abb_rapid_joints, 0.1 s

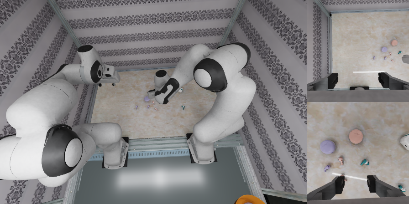R joints 17 12 18 -150 -11 161 77, 347 -47 105, 0 1 -100, 22 -98 0, 41. L joints 0 -39 0 -158 1 121 46, 333 309 328, 2 1 -100, -2 -100 -1, 78. Camera -191 -2 981, 49 1 -87, -5 -100 -5
T_ROB_R: MoveAbsJ [16.7,11.6,18.3,-149.8,-10.9,160.9,77.2], vmax, fine, tool0;
T_ROB_R: g_MoveTo 40.6;
T_ROB_L: MoveAbsJ [-0.3,-38.8,0.1,-158.3,1.0,120.5,45.6], vmax, fine, tool0;
T_ROB_L: g_MoveTo 77.9;

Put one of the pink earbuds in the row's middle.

T_ROB_R: MoveAbsJ [22.1,20.2,14.4,-143.7,-17.5,162.4,83.8], vmax, fine, tool0;
T_ROB_R: g_MoveTo 37.3;
